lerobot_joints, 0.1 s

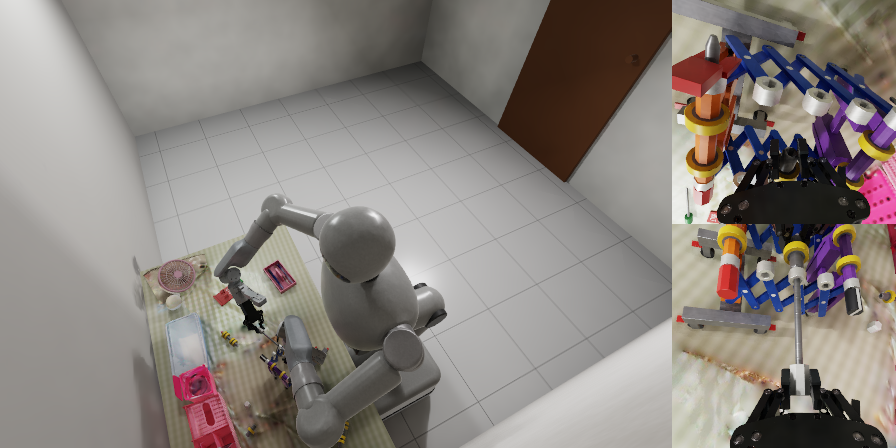R joints 61 55 -100 -68 24 -44 51, 359 -210 147, -14 74 -66, 86 42 29, 18. L joints -76 6 113 -96 42 -35 -59, 283 -56 143, 9 -8 -99, 72 69 1, 17. Camera 327 463 1615, -26 -56 -79, -90 43 0
{"right_j1.pos": 60.8, "right_j2.pos": 55.1, "right_j3.pos": -100.1, "right_j4.pos": -68.2, "right_j5.pos": 24.4, "right_j6.pos": -43.6, "right_j7.pos": 51.4, "right_grip.pos": 26, "left_j1.pos": -76.0, "left_j2.pos": 6.2, "left_j3.pos": 112.7, "left_j4.pos": -95.8, "left_j5.pos": 42.1, "left_j6.pos": -35.0, "left_j7.pos": -59.4, "left_grip.pos": 25}

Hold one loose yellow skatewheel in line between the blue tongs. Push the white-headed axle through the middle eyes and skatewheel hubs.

{"right_j1.pos": 60.6, "right_j2.pos": 54.9, "right_j3.pos": -100.2, "right_j4.pos": -68.2, "right_j5.pos": 24.6, "right_j6.pos": -44.2, "right_j7.pos": 51.4, "right_grip.pos": 17, "left_j1.pos": -75.9, "left_j2.pos": 6.3, "left_j3.pos": 112.5, "left_j4.pos": -95.8, "left_j5.pos": 42.3, "left_j6.pos": -35.0, "left_j7.pos": -59.4, "left_grip.pos": 15}
